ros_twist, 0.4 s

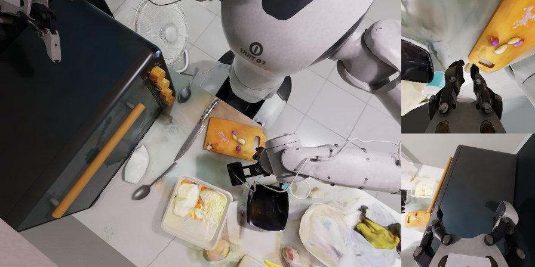R 456 -347 433, 80 20 -56, 26 -97 2, 120. L 311 202 75, -1 0 -100, -65 -76 0, 13. Camera 448 53 771, -15 -10 -98, -56 83 0

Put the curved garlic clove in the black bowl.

right_twist: {linear: {x: 0.000, y: 0.000, z: 0.000}, angular: {x: 0.00, y: 0.00, z: 0.00}}
right_gripper: {position: 0.120}
left_twist: {linear: {x: 0.157, y: 0.166, z: 0.033}, angular: {x: 0.00, y: 0.00, z: -0.31}}
left_gripper: {position: 0.000}
